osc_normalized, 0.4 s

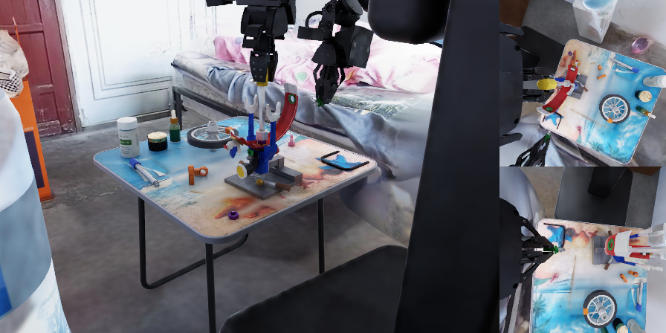R 355 -219 163, -1 24 -97, 100 5 0, 7. L 340 6 256, 1 0 -100, 34 -94 1, 24. Camera -349 657 461, 69 -61 -40, -66 -75 0

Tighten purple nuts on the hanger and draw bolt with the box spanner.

[0.000, 0.000, 0.000, 0.000, 0.000, 0.000, 1.00, -0.007, 0.017, 0.084, 0.002, 0.001, 0.014, 1.00]
